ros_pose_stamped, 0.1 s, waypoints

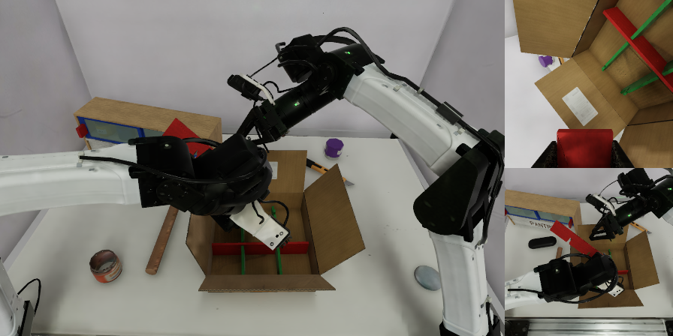R 285 9 320, -22 82 -53, -80 16 57, 50. L 215 -19 238, 60 -37 -71, -41 61 -67, 43. Camera -183 -18 678, 74 0 -67, 2 -100 2
right_pose: {position: {x: 0.2846, y: 0.0088, z: 0.3198}, orientation: {x: -0.454, y: 0.749, z: 0.464, w: 0.134}}
right_gripper: {position: 0.0498}
left_pose: {position: {x: 0.2147, y: -0.0191, z: 0.2383}, orientation: {x: -0.319, y: 0.867, z: -0.303, w: 0.236}}
left_gripper: {position: 0.0431}

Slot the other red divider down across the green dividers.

right_pose: {position: {x: 0.2846, y: 0.0088, z: 0.3198}, orientation: {x: -0.452, y: 0.749, z: 0.465, w: 0.137}}
right_gripper: {position: 0.0496}
left_pose: {position: {x: 0.2173, y: -0.0232, z: 0.2531}, orientation: {x: -0.319, y: 0.856, z: -0.322, w: 0.248}}
left_gripper: {position: 0.0325}
